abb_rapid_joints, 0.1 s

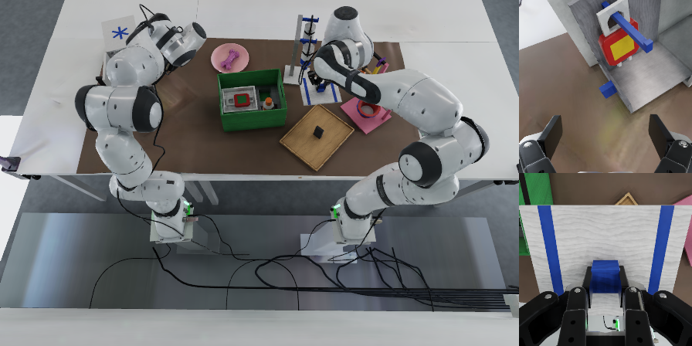R joints 31 -20 -7 -127 -4 109 20, 423 -232 256, 2 0 -100, 12 -99 0, 27. L joints -6 6 -9 -118 46 104 -106, 532 486 168, -6 71 -70, 95 -17 -25, 87. Camera -310 20 1193, 36 -1 -93, 1 -100 1
T_ROB_R: MoveAbsJ [30.6,-20.0,-7.3,-127.1,-3.5,109.2,19.6], vmax, fine, tool0;
T_ROB_R: g_MoveTo 27.0;
T_ROB_L: MoveAbsJ [-6.2,5.8,-9.1,-118.2,46.1,103.7,-105.7], vmax, fine, tool0;
T_ROB_L: g_MoveTo 86.5;

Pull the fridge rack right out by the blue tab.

T_ROB_R: g_MoveTo 0.2;
T_ROB_L: MoveAbsJ [-9.9,16.1,-9.3,-108.5,51.8,94.1,-119.2], vmax, fine, tool0;
T_ROB_L: g_MoveTo 86.1;
